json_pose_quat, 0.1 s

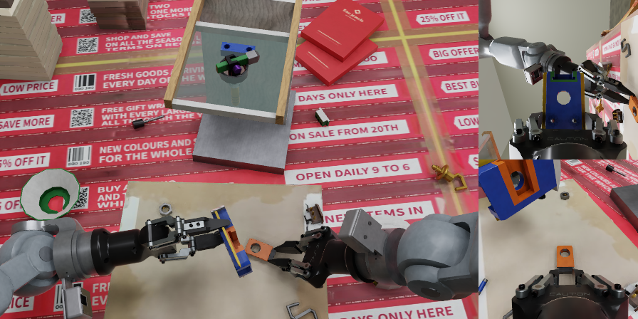R 426 -69 12, 35 59 -73, 86 -50 0, 21. L 428 10 133, 3 -99 10, 8 -10 -99, 64. Camera 126 24 840, 51 -6 -86, -11 -99 0
{"right": {"position": [0.426, -0.069, 0.012], "rotation": [0.183, -0.805, -0.463, -0.322], "gripper": 0.021}, "left": {"position": [0.428, 0.010, 0.133], "rotation": [0.040, 0.015, 0.670, -0.741], "gripper": 0.064}}

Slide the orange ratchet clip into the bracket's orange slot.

{"right": {"position": [0.425, -0.065, 0.033], "rotation": [0.190, -0.792, -0.487, -0.315], "gripper": 0.005}, "left": {"position": [0.426, 0.012, 0.128], "rotation": [0.022, 0.005, 0.701, -0.713], "gripper": 0.048}}
